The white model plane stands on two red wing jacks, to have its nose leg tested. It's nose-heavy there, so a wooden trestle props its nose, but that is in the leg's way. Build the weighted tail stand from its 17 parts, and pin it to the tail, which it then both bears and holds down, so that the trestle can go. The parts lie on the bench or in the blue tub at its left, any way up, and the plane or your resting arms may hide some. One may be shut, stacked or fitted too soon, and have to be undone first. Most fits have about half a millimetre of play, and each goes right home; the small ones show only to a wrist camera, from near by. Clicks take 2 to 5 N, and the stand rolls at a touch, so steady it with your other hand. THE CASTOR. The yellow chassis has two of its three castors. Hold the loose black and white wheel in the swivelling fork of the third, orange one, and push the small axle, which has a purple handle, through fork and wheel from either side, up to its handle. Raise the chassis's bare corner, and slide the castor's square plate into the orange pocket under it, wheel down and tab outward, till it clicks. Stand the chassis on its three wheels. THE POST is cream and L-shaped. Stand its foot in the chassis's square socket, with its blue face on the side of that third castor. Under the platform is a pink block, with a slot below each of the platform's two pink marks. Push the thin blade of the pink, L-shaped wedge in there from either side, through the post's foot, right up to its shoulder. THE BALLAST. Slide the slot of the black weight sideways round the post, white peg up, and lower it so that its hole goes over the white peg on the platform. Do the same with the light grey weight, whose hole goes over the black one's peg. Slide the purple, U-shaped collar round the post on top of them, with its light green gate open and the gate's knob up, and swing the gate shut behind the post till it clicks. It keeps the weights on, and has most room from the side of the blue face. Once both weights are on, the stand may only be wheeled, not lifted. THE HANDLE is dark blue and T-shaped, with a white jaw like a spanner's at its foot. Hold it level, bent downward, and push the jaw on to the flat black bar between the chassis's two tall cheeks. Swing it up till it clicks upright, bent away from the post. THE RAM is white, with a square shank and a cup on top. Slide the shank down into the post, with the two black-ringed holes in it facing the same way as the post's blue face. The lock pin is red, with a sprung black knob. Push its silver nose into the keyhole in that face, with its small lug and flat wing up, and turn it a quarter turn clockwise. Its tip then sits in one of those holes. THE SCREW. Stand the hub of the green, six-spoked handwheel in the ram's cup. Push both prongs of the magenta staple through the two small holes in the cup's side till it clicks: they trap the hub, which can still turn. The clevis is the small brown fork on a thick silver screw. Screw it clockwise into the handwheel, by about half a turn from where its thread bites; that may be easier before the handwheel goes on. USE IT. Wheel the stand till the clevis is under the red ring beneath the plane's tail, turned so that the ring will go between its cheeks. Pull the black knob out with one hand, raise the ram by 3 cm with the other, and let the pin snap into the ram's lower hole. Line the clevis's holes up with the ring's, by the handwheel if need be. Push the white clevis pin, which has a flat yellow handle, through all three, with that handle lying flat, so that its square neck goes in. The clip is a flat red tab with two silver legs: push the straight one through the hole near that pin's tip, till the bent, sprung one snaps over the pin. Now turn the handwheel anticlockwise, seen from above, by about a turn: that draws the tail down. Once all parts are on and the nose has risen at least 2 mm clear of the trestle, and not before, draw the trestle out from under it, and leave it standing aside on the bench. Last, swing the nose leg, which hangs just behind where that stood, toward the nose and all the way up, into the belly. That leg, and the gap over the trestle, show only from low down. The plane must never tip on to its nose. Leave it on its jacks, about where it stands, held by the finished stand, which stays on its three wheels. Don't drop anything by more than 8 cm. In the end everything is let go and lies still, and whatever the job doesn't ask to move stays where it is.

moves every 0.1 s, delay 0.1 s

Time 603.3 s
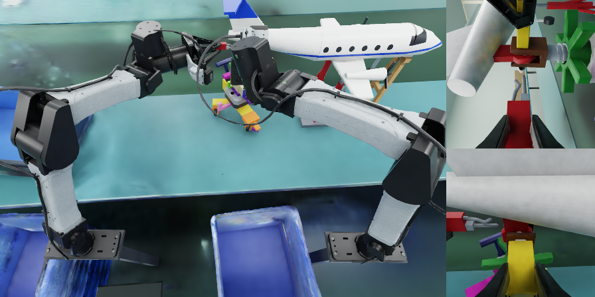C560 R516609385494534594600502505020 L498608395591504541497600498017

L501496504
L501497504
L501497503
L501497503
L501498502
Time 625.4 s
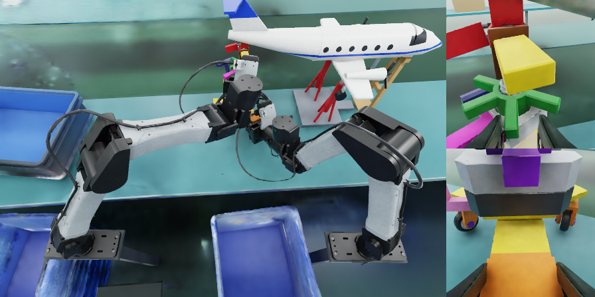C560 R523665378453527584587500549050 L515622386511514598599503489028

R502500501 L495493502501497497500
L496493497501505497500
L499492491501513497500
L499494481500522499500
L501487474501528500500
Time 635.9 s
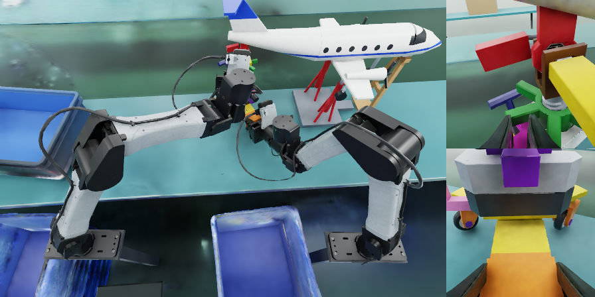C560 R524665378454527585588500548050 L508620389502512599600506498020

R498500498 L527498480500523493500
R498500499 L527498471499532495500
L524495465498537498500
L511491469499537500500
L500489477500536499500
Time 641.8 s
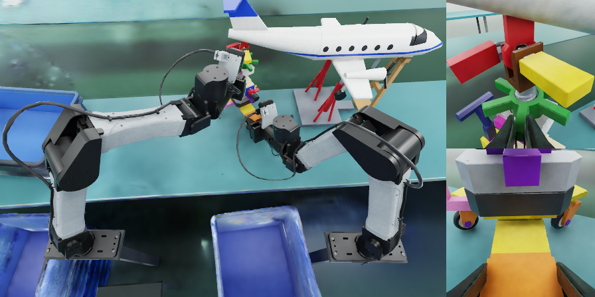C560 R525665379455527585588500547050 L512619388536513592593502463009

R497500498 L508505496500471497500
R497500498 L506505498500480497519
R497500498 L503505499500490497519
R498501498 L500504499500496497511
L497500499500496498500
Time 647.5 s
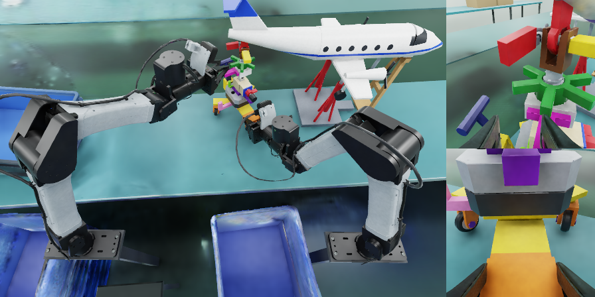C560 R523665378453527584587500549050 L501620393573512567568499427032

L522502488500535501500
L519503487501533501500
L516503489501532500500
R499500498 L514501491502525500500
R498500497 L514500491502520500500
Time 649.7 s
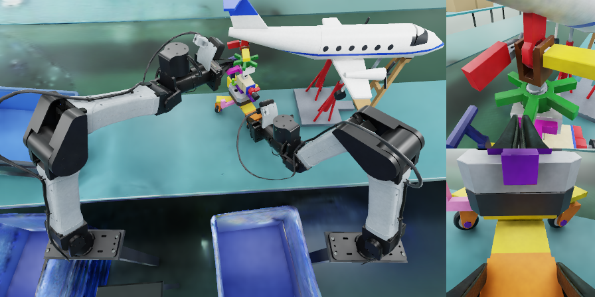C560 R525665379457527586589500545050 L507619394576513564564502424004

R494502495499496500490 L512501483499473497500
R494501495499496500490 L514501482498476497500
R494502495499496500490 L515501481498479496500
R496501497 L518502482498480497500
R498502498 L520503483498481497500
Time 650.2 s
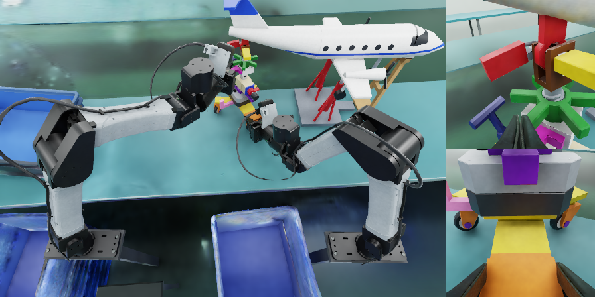C560 R524665379455526585589500546050 L506619393542512590591504458003

R498501498 L522504482498482497500
R499502498 L523504482498484497500
R499501498 L528503481498487496500
R499501498 L532503481499489495500
R499501498 L531503482499497494500
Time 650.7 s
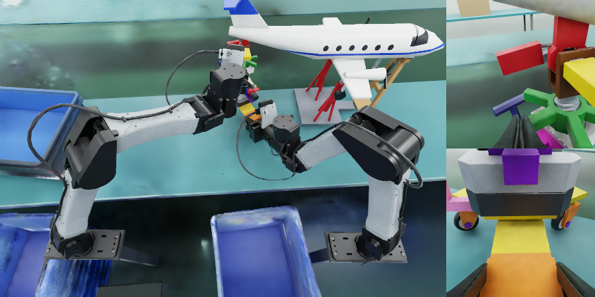C560 R524665379455526585588500547050 L506619392506512599600505494003

R499501498 L530503483500505494500
R499501498 L531503484499511495529
R500501499 L531503485499512497529
R500501499 L536504485498516496515
R499501498 L543504486498520495500
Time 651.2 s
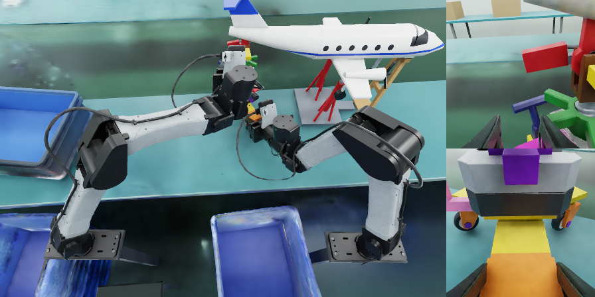C560 R524665379455526585588501547050 L503618391489510599599505511030

R499501498 L543504486498520495500
R500501499 L543504486498521495500
R500501499 L545502480498528495500
L547501474498535494500
R500501499 L547500466498543496500
L547499459497549498500
R502501500 L521495465498543501500
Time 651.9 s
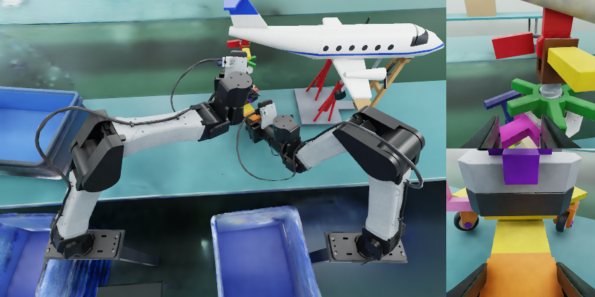C560 R524665378453527584587500549050 L509621387510511599600500490031

R502501500 L507489473500541500500
R502501501 L492487487501538500500
R502501501 L480488500501533500500
R502501501 L483489501501525500500
R502501501 L490490498501521500500
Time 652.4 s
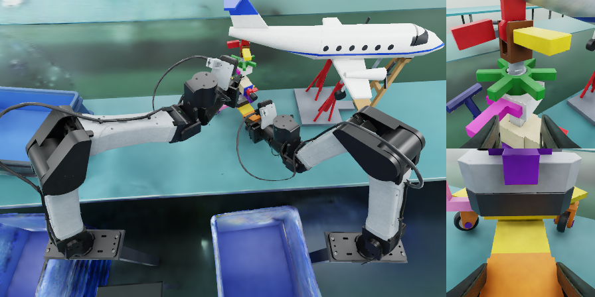C560 R523665378453527584587500549050 L508622384550513586587499450031

R502501501 L494490495502517500500
R502501501 L494489496502515500500
R502501501 L490490498502511500500
R502501501 L489490499501509499500
R502501501 L489490498501508499500
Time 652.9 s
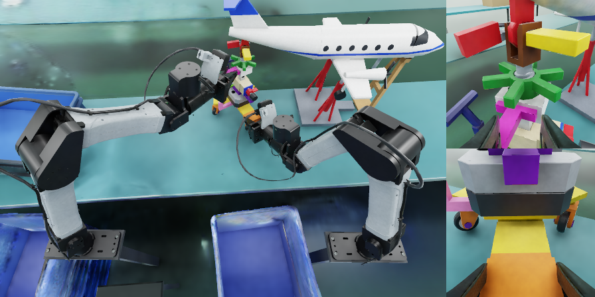C560 R523665378453527584587500549050 L506621387563514577577500437031

R502501501 L490490498501507499500
R502501501 L490490499502506500500
R502501501 L490490499502506500500
R502501501 L492490497502505499500
R502501501 L493490495501504499500
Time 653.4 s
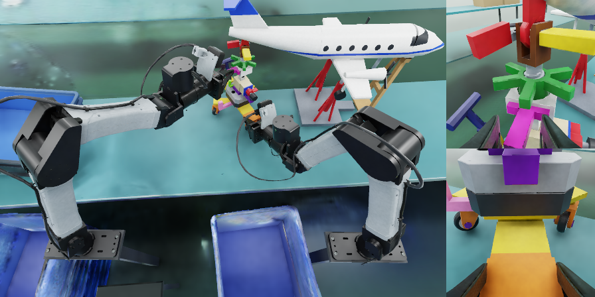C560 R523665378453527584587500549050 L504622389567514573574500432031

R502501501 L495490494501503499500
R502501501 L494490494
R502501501 L494490495
R502501501 L494490495
R502501501 L493491496
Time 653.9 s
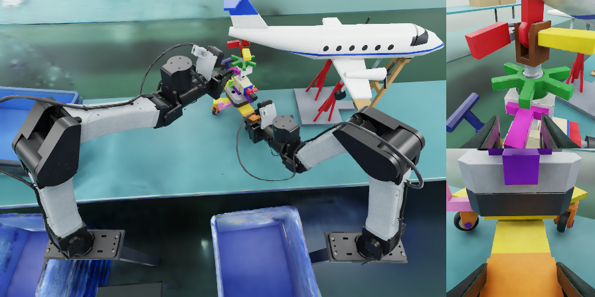C560 R523665378453527584587500549050 L504621389569514571572500431031

R502501501 L495492497
R502501501 L497496498
R502501501
R502501501 L500502499
hold
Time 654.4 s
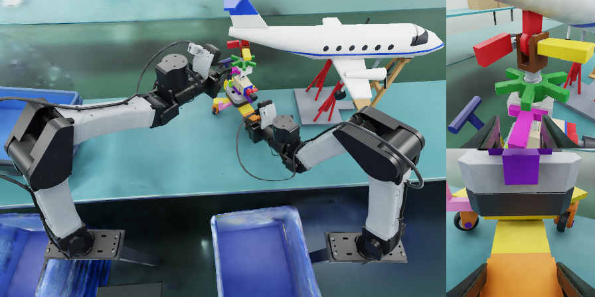C560 R523665378453527584587500549050 L503619388570512571571500430031

hold
hold
L506499500500505500500
L512499500501511500500
L516499504501517500500
L519499508501520500500
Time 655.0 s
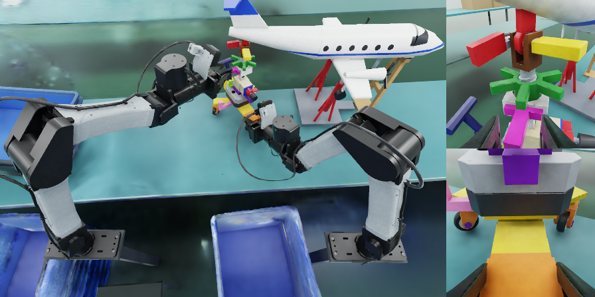C560 R523665378453527584587500549050 L503618387573512567567500426031

L520505511500517501500
L521515510498514503500
L519517505498510503484
L516513503499506501484
L511511503499503501483
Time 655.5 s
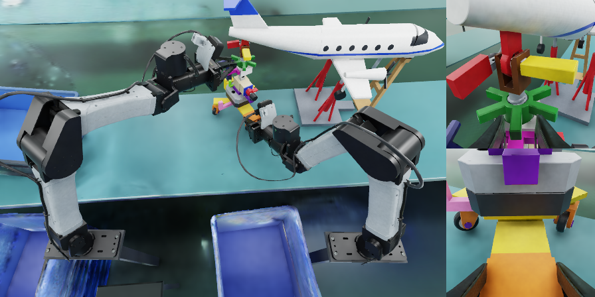C560 R523665378453527584587500549050 L508616389584511554554501416020

L510510505499501501491
L511510504499492501500
L511510503498483501500
L510511502498476500500
L507511501497472500500
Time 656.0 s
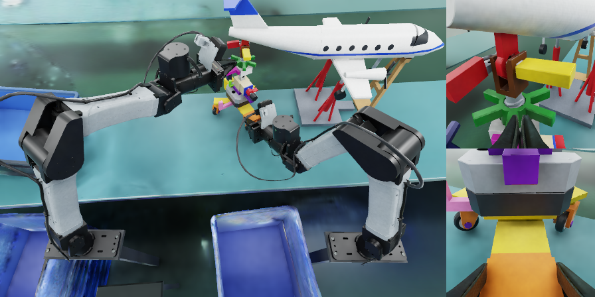C560 R524665378454527584588500548050 L510616389580510559559502419004

L501512503497470500500
L496509505497468499500
L495509506497468499500
L495509505497468498500
L496509506497468499500
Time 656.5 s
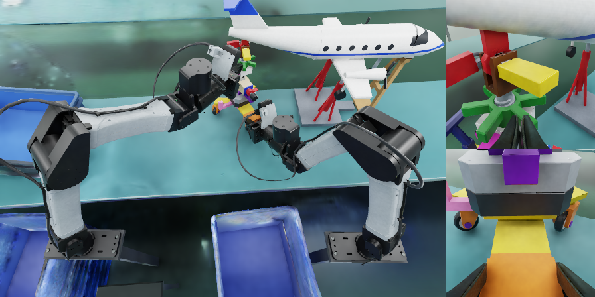C560 R524665378454527584588500548050 L513617386559511580581502441004

L498510508497468499500
L499513508497468500500
L499516506497468500500
L503513505498470498500
L506510504500472497500
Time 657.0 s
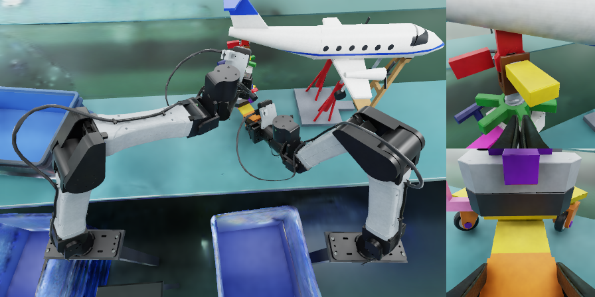C560 R524665378454527584588500548050 L514616386529513595596503471004

L501511505500479497500
L495513506500485498500
L494513507499490499527
L498512506499494499527
L504512498499503499513
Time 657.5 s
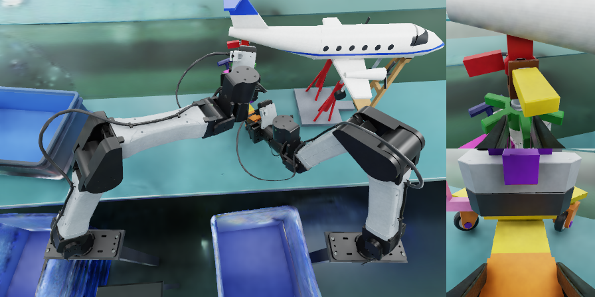C560 R524665378454527584588500548050 L514615387512511599599500488025

L508512490500511499500
L508512482499519500500
L507502476499525501500
L499491480501528500500
L492489487501529500500
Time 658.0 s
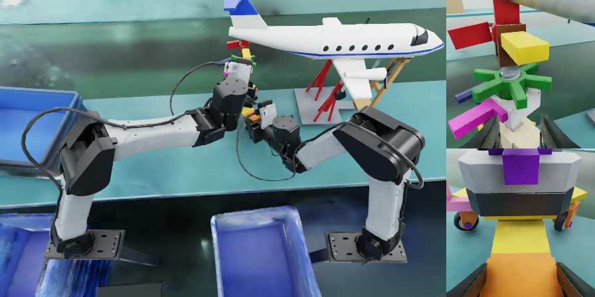C560 R524665378454527584588500548050 L514620382528512595596499472031

L485496499500529502500
L486502505500529502500
L494504503500524502500
L501504501500522502500
L504502501500520501500
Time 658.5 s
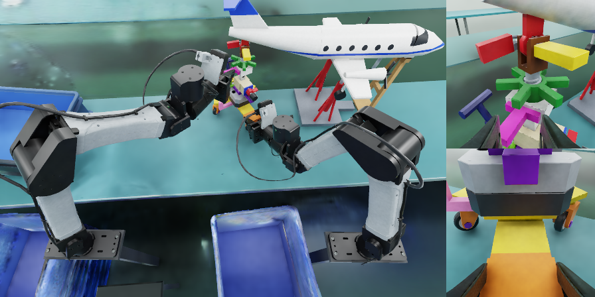C560 R524665378454527585588500548050 L504618384554512583584499446031

L504499501501518500500
L500498503501515500500
L500499503501513500500
L502500500500510500500
L506500501500512500500
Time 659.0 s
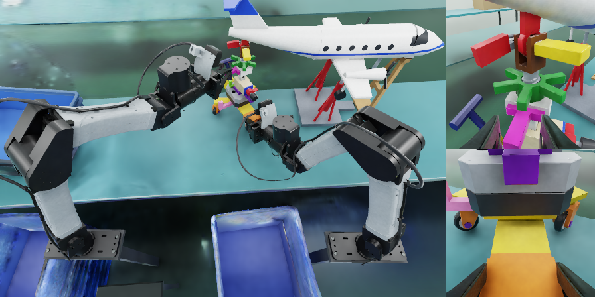C560 R524665378454527585588500548050 L503619387568512572573500432031

L509500502500515500500
L510500505501517501500
L511500505501514501500
L512505503500510501500
L512513502498506502500
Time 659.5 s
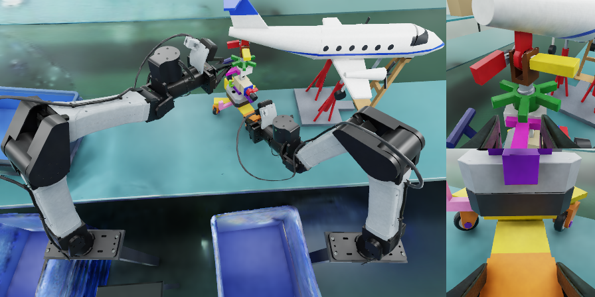C560 R524665378454527584588500548050 L503615387578509562562501421031

L510515504498503502500
L508513506498502502500
L508512506
L505511505
L503506503
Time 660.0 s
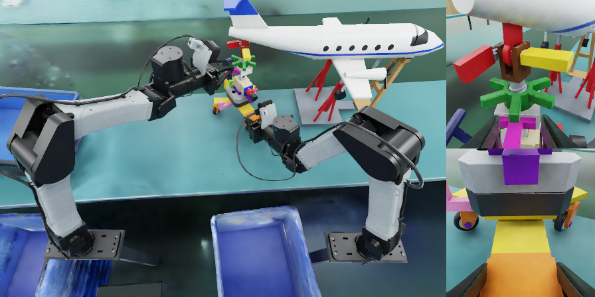C560 R524665378454527584588500548050 L505618387581511558558500419031

L501500502
L501498501
hold
hold
hold
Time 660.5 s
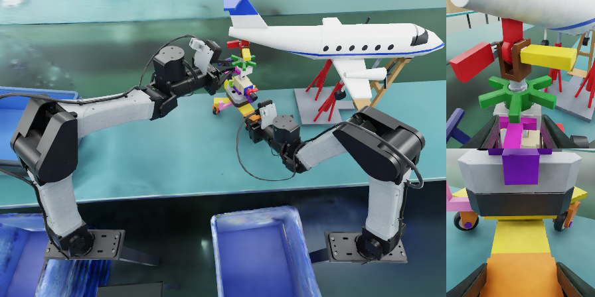C560 R524665378454527584588500548050 L506618388581512558558500419031

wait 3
L504501503500506500500
L508501506500513500500
L509502508500514500500
L509502507501513500500
L510499500501510500484
L509498495501507500485
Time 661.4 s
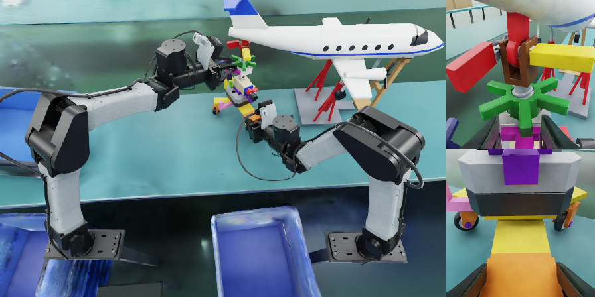C560 R524665378454527584588500548050 L508620392587513548549500413027

L506497495501504500484
L504498496501502500490
L504500496500492500500
L505500495500484500500
L504500494500477499500
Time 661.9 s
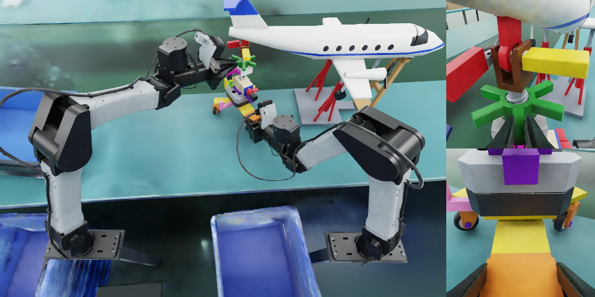C560 R524665378454527585588500548050 L510619392587512548548501412009

R498500499 L501500492499474499500
R497500498 L500500491499473499500
R497500498 L500500490499472499500
R497500498 L500500490499472499500
R497500498 L499500490499473499500
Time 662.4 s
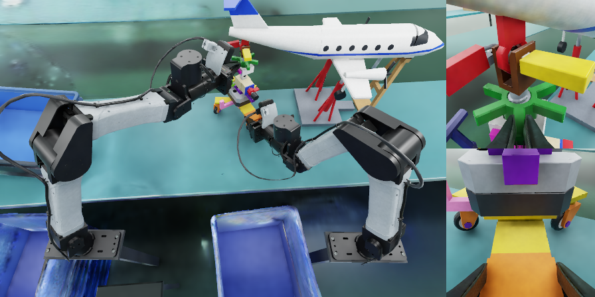C560 R524665379454527585588500547050 L512619391569512571572501431009

R497500498 L498500491499473499500
R497500498 L499499492499473498500
L500500494499473498500
L500500494499473498500
L499501495499473498500
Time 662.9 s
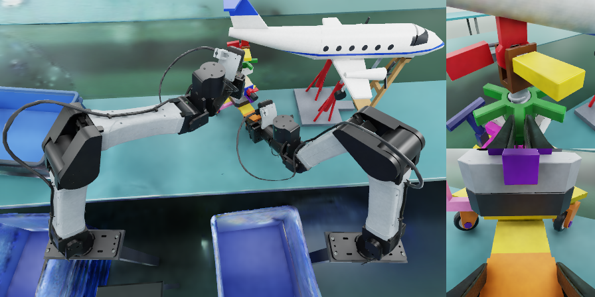C560 R524665378454527585588500548050 L513619389542513590590503457009

L499502495499473498500
L502501495500474497500
L505500495501476495500
L500500498501483495500
L496500500501490495500
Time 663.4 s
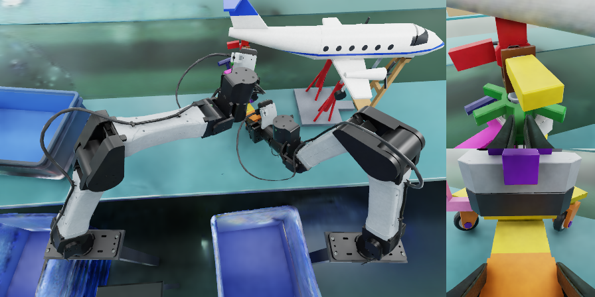C560 R524665378454527585588500548050 L515619388513513598599504486009

L495500500500495496524
L496500501500496497524
L499499494500504497513
L501498486501511496500
L501499478500520498500
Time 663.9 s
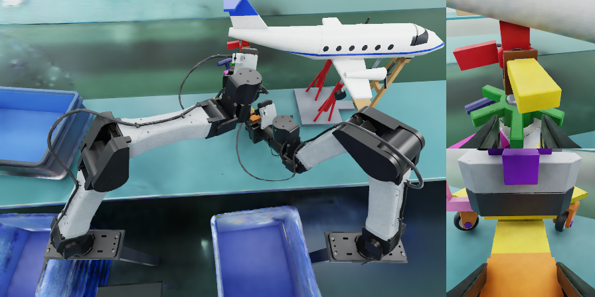C560 R523665378454527584588500548050 L515620388512512599599501488032

L500489472501525498500
L495481475501529498500
L487481482501530499500
L478484495501530500500
L476486501502529499500
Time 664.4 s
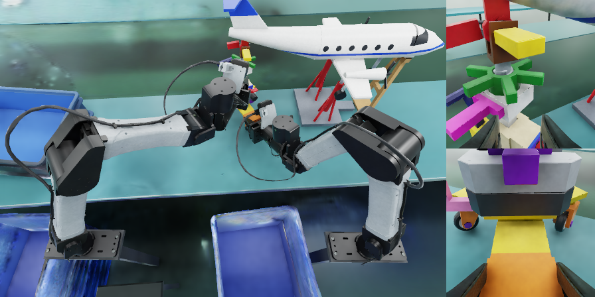C560 R523665378454527584588500548050 L513622382540514591591500459032

L485488498502524499500
L492490495502520499500
L494489495502516499500
L494487495502513499500
L492488497502510499500
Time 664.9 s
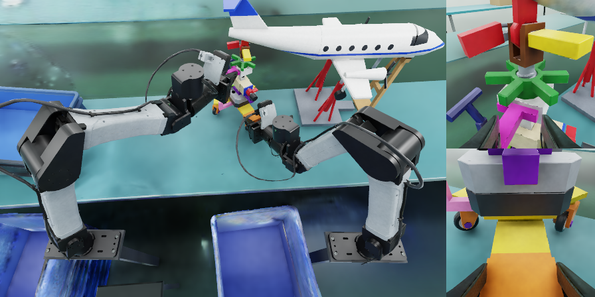C560 R523665378454527584588500548050 L506622386560514579580500440032

L490488498502508499500
L491488497502507499500
L491488497502506499500
L491488498502505499500
L491487498502505499500
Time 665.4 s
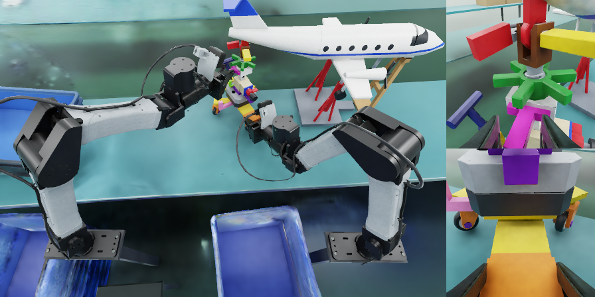C560 R523665378454527584588500548050 L504622389566514574575500433032

L492488497502504498500
L494487495502503498500
L496488494
L496488493
L495488494
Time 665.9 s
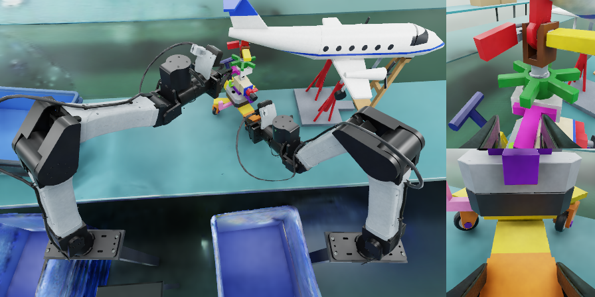C560 R523665378454527584588500548050 L503622390568514572572500431032

L495488494
L495488495
L496489496
L497494498
hold
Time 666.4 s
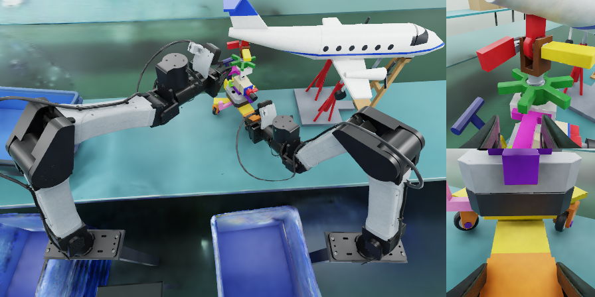C560 R523665378454527584588500548050 L502618388569512571572500430032

L499504500
L500503500
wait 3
R501500503
R502500505
R502499507
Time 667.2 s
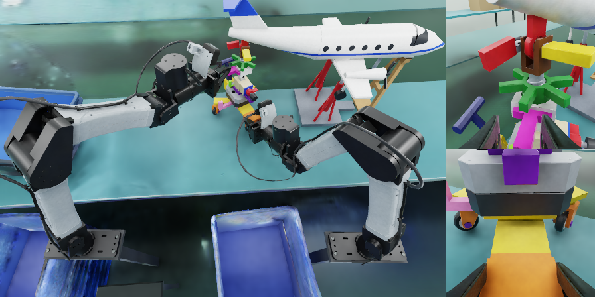C560 R523665378454527584588500548050 L502618388569512571572500430032

R502498509
R502498508
R502497507
R503498506
R503498506
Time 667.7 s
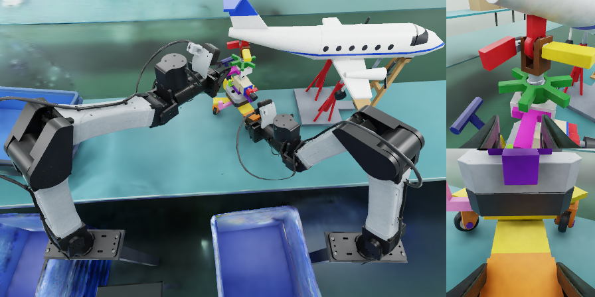C560 R523665379452527584587500550050 L502618388569512571572500430032

R503498506
R503498506
R503498505
R503498504
R503498503
R502498503
R502498503
R502498502
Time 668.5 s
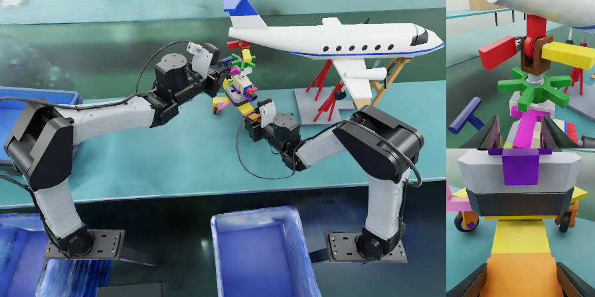C560 R523665379452527584587500550050 L502618388569512571572500430032

R502498502
R501498501
R501498501
R502498501
R502498502
R502498502
R501498501
R501498501
R501499501
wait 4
L505501502500508500500
L510501503500517501500
L514502506500524501500
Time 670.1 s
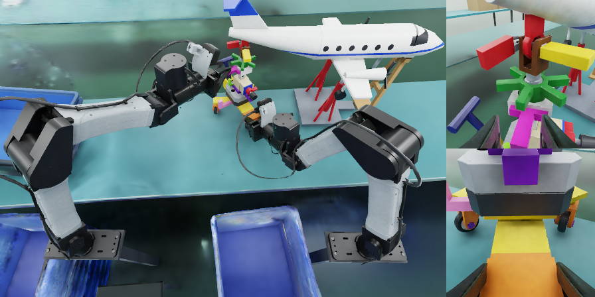C560 R523665380453527584587500549050 L502618388571511569570500428032

L518503507500528501500
L521506506500528501500
L522506505500526502500
L518504499500519501484
L514502495500513500484
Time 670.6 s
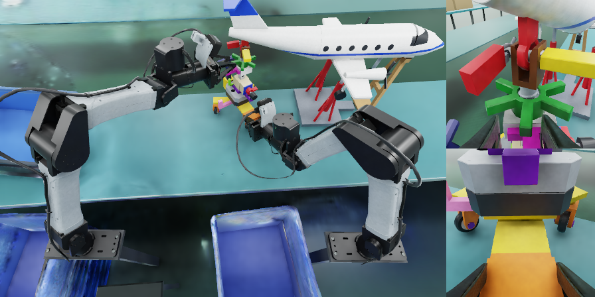C560 R523665380453527584587500549050 L507619393587512548548500412028

L509501495500508500484
L506502498500504501491
L506504499499494501500
L506504498499485501500
L505504497499477500500
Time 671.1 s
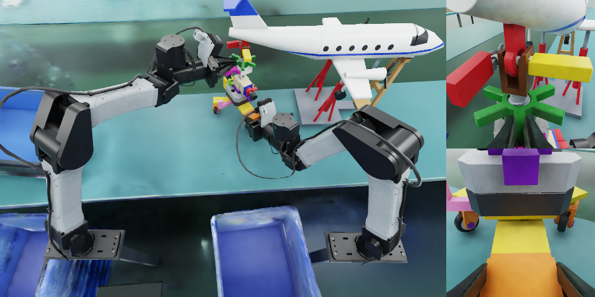C560 R524665380453527584587500549050 L509618393589511544544501410008

L503504495498473500500
L502504495497472500500
L501503495497472500500
R498500499 L501503495498472500500
R498500499 L501503494498471500500
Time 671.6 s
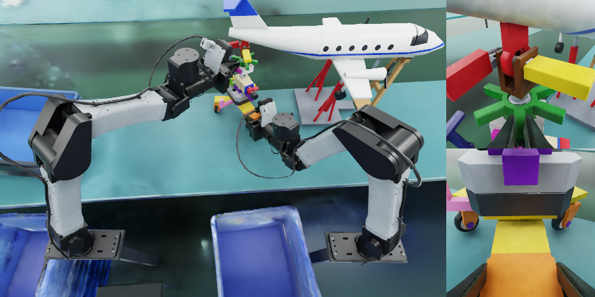C560 R524665380454527585588500547050 L511619391571511569570501428008

R498500498 L500503495498471500500
R498500498 L499502496498472499500
L500503498498472499500
L501504498498472499500
L501504498498471499500
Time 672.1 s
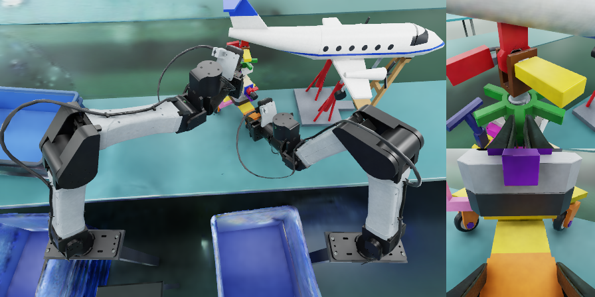C560 R524665380454527584588500548050 L512619389545512589589503455008

L500505498498471499500
L503504499499473498500
L507503499500475496500
L503503501500482496500
L498503502500488497500
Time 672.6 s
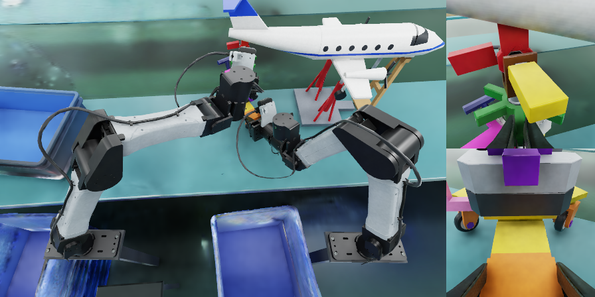C560 R524665380453527584587500548050 L515619389515513598599503485008

L496503503500494498524
L497503503500496498524
L501502496500504497513
L504500489500512497500
L504502481499520499500
